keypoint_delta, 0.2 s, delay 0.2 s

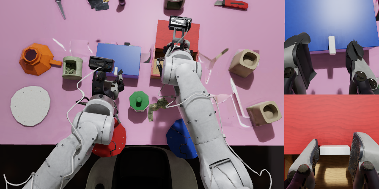R 128 852 331, 8 77 64, 99 1 -13, 38. L -100 809 218, 12 60 79, 99 0 -15, 38. Camera 925, 0 98 17, 100 0 0

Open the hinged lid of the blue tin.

R500500500507500499493500501 L510500512484497509492497500
